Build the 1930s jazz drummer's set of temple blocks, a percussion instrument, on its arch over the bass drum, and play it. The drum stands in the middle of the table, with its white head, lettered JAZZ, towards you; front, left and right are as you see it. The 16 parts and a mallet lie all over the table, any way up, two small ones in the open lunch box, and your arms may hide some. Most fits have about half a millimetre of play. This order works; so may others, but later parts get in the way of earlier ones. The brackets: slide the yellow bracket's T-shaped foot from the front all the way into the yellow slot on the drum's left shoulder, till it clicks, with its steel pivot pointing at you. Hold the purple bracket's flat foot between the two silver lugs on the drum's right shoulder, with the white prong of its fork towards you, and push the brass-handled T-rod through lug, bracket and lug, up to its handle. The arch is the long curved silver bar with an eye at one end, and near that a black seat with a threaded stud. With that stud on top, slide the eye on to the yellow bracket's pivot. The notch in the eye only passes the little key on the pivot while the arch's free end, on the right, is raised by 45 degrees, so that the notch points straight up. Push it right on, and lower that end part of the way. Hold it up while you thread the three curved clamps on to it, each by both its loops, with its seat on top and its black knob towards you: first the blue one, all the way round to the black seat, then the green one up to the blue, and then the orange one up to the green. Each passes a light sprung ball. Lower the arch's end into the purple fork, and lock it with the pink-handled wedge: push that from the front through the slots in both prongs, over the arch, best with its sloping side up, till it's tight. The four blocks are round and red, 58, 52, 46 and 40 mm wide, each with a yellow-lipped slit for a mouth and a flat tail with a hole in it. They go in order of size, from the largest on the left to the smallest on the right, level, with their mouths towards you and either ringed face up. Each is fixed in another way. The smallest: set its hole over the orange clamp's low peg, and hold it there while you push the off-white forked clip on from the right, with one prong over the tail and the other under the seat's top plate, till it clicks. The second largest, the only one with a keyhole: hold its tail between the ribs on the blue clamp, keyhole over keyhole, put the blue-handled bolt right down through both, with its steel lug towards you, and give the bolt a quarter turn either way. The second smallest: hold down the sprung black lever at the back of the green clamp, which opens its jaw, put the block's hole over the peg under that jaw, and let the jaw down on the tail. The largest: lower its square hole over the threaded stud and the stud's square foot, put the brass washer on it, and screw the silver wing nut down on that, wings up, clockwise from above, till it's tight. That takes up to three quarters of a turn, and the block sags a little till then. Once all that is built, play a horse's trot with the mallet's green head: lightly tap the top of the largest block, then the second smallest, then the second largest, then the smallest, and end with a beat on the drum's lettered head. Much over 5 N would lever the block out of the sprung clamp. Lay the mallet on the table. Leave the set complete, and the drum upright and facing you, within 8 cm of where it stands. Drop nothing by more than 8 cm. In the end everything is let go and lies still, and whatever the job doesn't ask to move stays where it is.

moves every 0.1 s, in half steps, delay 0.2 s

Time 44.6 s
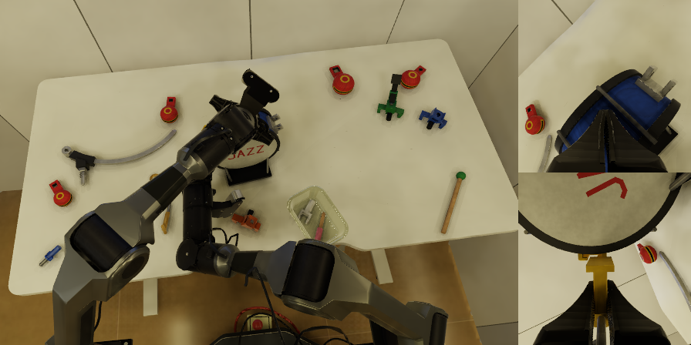C564 R467682353490513599460590484010 L493673371507578562582531452000

L482572482482496513500
L480578482480496513500
L479584479477496514500
L479588479477496516500
L477594479475496516500
L477598479475496516500
L476600476474494518500
L476600476474494518500
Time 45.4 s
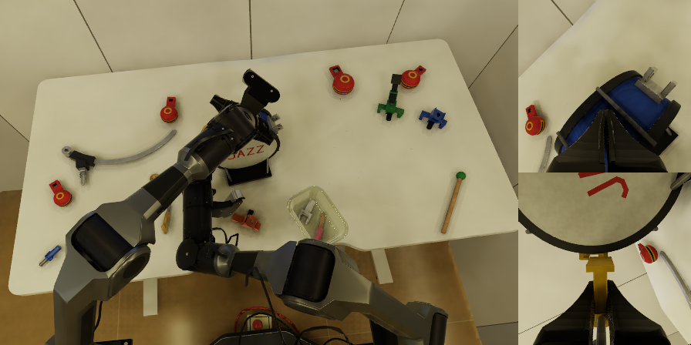C564 R467682353489513599460590484010 L493673372507578563582531452000

L474600476474496518500
L474600476472494517500
L474600476474494518500
L474600476474496518500
L472600473472496517500
